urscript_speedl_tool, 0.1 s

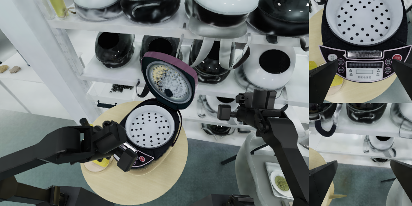R 345 526 388, 4 66 75, 100 1 -6, 86. L -128 531 226, 29 85 44, 82 2 -58, 85. Camera 801, -1 77 63, 100 1 0

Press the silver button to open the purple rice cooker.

speedl(in_tool([0.000, 0.000, 0.000, 0.00, 0.00, 0.00]), a=5) # right
rq_move(0) # right
speedl(in_tool([-0.012, 0.002, -0.043, 0.00, 0.00, 0.00]), a=5) # left
rq_move(1) # left
